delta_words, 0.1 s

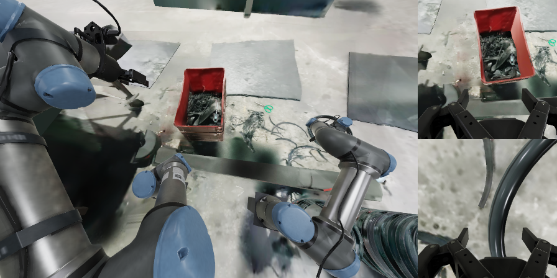R 884 1108 432, 0 100 -1, 91 0 41, 87. L -323 339 403, 11 88 46, 98 -2 -20, 88. Camera 1125, -8 92 39, 100 9 0

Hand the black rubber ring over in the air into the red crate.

R tipaway 0 close 4
